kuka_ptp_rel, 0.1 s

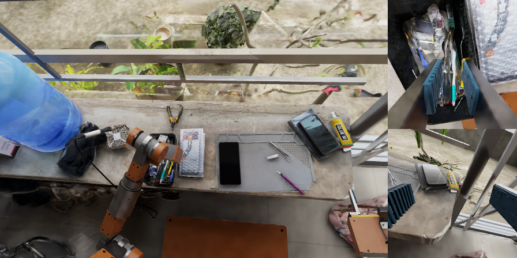R joints 70 -69 -83 -118 14 29 -8, 392 -401 143, 94 -1 -35, 10 -96 27, 88. L joints -111 -100 116 -97 2 115 -16, 492 234 76, 10 -2 -99, -20 -98 -1, 22. Camera 304 33 870, 34 12 -93, 8 -99 -10

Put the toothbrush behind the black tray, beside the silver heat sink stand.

L: PTP_REL {A1 0.28, A2 0.10, A3 0.02, A4 0.58, A5 0.03, A6 -0.87, A7 0.00}
L: GRIP(21.3)
